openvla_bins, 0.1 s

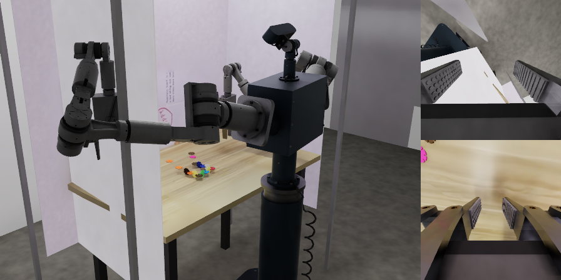R 84 -27 2267, 1 94 35, 56 -29 77, 37. L -294 53 1399, 0 94 35, -97 7 -21, 81. Camera 840, 0 -94 -34

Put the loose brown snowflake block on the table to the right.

112 131 127 128 124 129 141 128 128 128 128 128 128 255
